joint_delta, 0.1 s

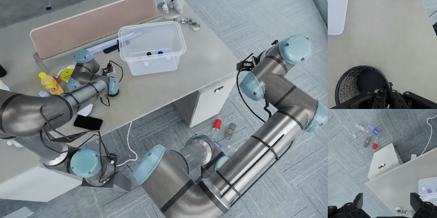R joints 44 -127 110 -95 -71 -42, 372 -373 433, 48 -3 -88, 1 100 -3, 88. L joints 80 -85 127 -135 -99 -116, 458 315 88, 4 -16 -99, -96 -27 0, 5. Camera -167 -43 1093, 45 3 -89, 6 -100 0

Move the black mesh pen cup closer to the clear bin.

L501507498491500501495
